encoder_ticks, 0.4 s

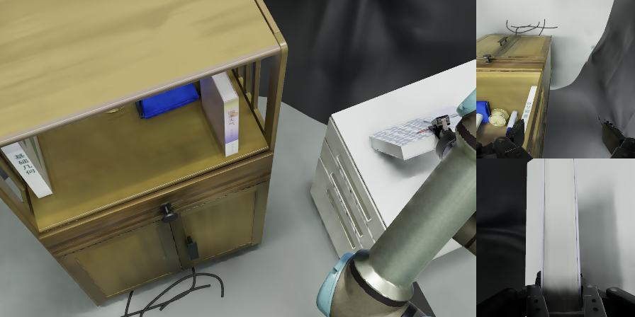R joints 24 -50 138 -213 -63 -140, 437 -659 -27, 62 -28 -74, -76 1 -65, 37. L joints 72 -126 111 -103 -83 -15, 375 356 435, 48 -2 -88, 1 100 -2, 88. Camera -12 37 1215, 41 -17 -89, -38 -93 0
2320,1481,3618,-376,1335,452,37,2868,610,3313,873,1100,1873,88

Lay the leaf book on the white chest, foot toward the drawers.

2320,1481,3618,-376,1335,452,8,2868,610,3313,873,1100,1873,88
